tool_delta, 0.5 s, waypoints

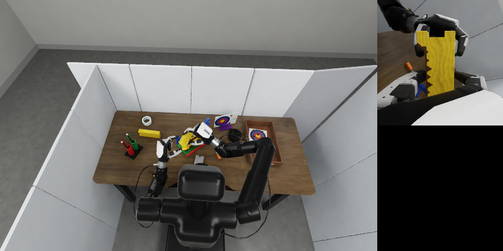R -18 979 594, -91 42 -4, -38 -78 49, 43, tips -6 110 185, -5 172 180, -14 122 115, -33 124 111, -52 127 109. L -61 978 562, 91 -21 35, -38 -78 49, 60, tips 9 101 185, 8 180 179, 17 124 115, 36 124 110, 55 128 108. Camera 1253, -1 82 57, 100 1 0

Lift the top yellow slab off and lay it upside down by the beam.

R500500500500499500457t500500500i500500500 L496500526497500499507t500500500i500499500
